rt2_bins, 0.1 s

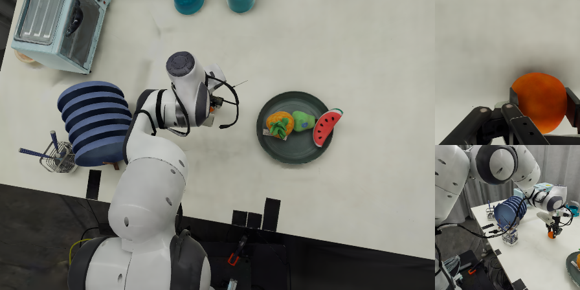R 686 -35 24, 0 0 -100, 31 95 0, 47. Camera 421 -205 926, 13 15 -98, -2 -99 -15

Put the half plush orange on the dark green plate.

0 128 128 130 128 128 128 236
